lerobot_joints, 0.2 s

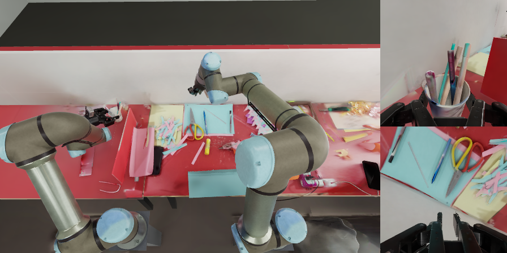R joints 105 -69 90 -131 -86 -12, 640 7 223, 31 16 -94, -48 88 -1, 22. L joints 115 -42 106 -191 -150 -129, 623 500 58, 62 -67 -40, -73 -68 0, 67. Camera -86 38 1041, 53 1 -85, 0 -100 -1
{"right_j1.pos": 104.9, "right_j2.pos": -69.0, "right_j3.pos": 89.9, "right_j4.pos": -131.4, "right_j5.pos": -86.4, "right_j6.pos": -12.4, "right_grip.pos": 25, "left_j1.pos": 114.6, "left_j2.pos": -41.5, "left_j3.pos": 106.3, "left_j4.pos": -191.2, "left_j5.pos": -150.4, "left_j6.pos": -128.9, "left_grip.pos": 76}

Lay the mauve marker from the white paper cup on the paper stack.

{"right_j1.pos": 113.5, "right_j2.pos": -57.0, "right_j3.pos": 75.6, "right_j4.pos": -134.9, "right_j5.pos": -86.9, "right_j6.pos": -14.2, "right_grip.pos": 24, "left_j1.pos": 114.6, "left_j2.pos": -41.5, "left_j3.pos": 106.3, "left_j4.pos": -191.2, "left_j5.pos": -150.4, "left_j6.pos": -128.9, "left_grip.pos": 31}
